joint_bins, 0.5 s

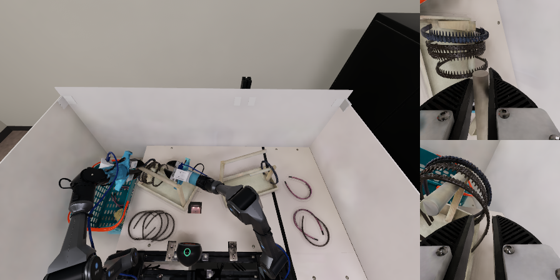R joints 40 127 -75 -32 -44 -8, 405 180 127, 46 88 -14, 81 -34 49, 21. L joints 17 71 -63 -35 57 -34, 334 274 242, 63 -31 -72, 64 -31 70, 17. Camera -61 -38 923, 64 0 -77, 1 -100 1

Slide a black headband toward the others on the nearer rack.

128 129 128 128 128 127 57 128 128 128 128 128 128 0
